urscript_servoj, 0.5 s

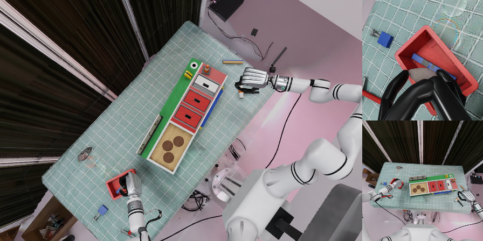R joints -3 -55 30 -90 -123 50 26, 332 -363 166, 6 60 -80, 91 30 29, 0, tips -17 96 110, -40 97 142, -31 77 82, -45 76 74, -65 69 67. L joints -67 -69 24 -84 69 43 60, 475 321 96, 22 51 -83, 45 -81 -38, 41, tips 22 91 123, 46 124 145, 39 79 96, 49 70 65, 58 73 48. Camera 351 26 1123, 10 -11 -99, -77 -63 -1
servoj([-0.0499, -0.9637, 0.5276, -1.5783, -2.1494, 0.8691, 0.4596]) # right
rq_move(255) # right
set_thumb([-0.017, 0.096, 0.110]) # right
set_index([-0.040, 0.097, 0.142]) # right
set_middle([-0.031, 0.077, 0.082]) # right
set_ring([-0.045, 0.076, 0.074]) # right
set_little([-0.065, 0.069, 0.067]) # right
servoj([-1.1716, -1.2083, 0.4264, -1.4724, 1.2114, 0.7442, 1.0508]) # left
rq_move(149) # left
set_thumb([0.022, 0.091, 0.123]) # left
set_index([0.046, 0.124, 0.145]) # left
set_middle([0.039, 0.079, 0.096]) # left
set_ring([0.049, 0.070, 0.065]) # left
set_little([0.058, 0.073, 0.048]) # left

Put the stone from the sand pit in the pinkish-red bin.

set_index([-0.040, 0.096, 0.142]) # right
servoj([-1.0660, -1.3369, 0.4335, -1.2635, 1.2911, 0.8216, 1.0324]) # left
rq_move(255) # left
